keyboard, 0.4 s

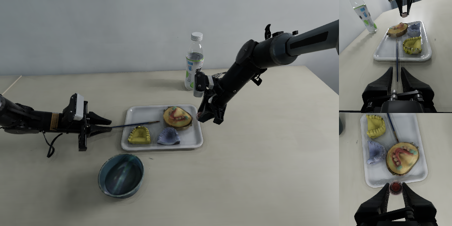R 97 401 391, -44 90 5, 10 0 100, 30. L -213 429 373, 81 49 32, 20 27 -94, 21. Camera 464, -1 71 71, 100 2 0

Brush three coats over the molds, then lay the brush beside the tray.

R> x11 L> d3 f6 w1 x21
